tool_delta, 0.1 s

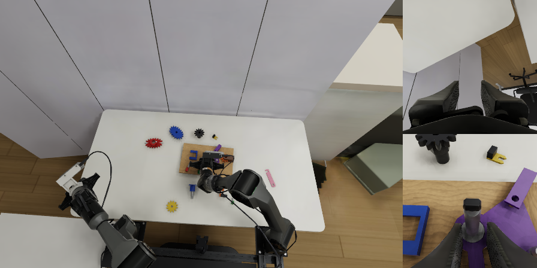R 41 1051 455, 4 60 80, 100 1 -6, 22. L -474 884 256, -53 73 43, -64 -1 -77, 32. Camera 1091, 1 87 49, 100 -1 0

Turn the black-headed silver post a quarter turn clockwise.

R505500497500502501501 L500500500
